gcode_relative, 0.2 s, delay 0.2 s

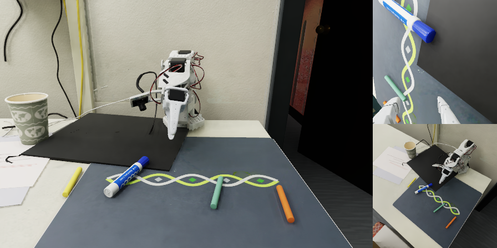R 165 15 57, 65 7 -75, -72 -27 -64, 29. Camera 654 133 264, -92 -17 -35, -19 98 1

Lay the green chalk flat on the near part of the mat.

G91 G1 X5.5 Y4.7 Z-0.3 A-1.9 B0.9 C3.4 S26.0
